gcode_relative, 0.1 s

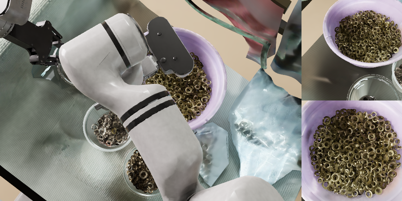R 335 -54 167, 6 -3 -100, -40 -91 0, 26. L 331 141 195, 24 -40 -88, -87 -50 0, 25. Camera 227 -156 800, 20 14 -97, 57 -82 1

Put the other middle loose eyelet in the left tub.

T1 G91 G1 X4.3 Y-4.2 Z-7.3 A0.0 B0.1 C-0.2 S31.8
T2 G91 G1 X0.0 Y0.0 Z0.0 A0.0 B0.0 C0.0 S25.7
